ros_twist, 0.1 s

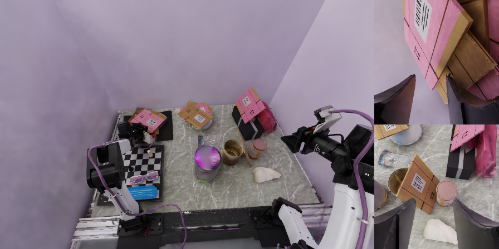R 220 -313 347, 90 26 -34, 28 -96 0, 48. L 510 359 89, 80 -30 -51, -48 17 -86, 40. Camera -82 72 826, 63 -1 -78, -5 -100 -3

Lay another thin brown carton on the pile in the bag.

right_twist: {linear: {x: 0.000, y: 0.000, z: 0.000}, angular: {x: 0.00, y: 0.00, z: 0.00}}
right_gripper: {position: 0.048}
left_twist: {linear: {x: -0.105, y: -0.068, z: 0.067}, angular: {x: -0.07, y: -0.09, z: -0.28}}
left_gripper: {position: 0.040}
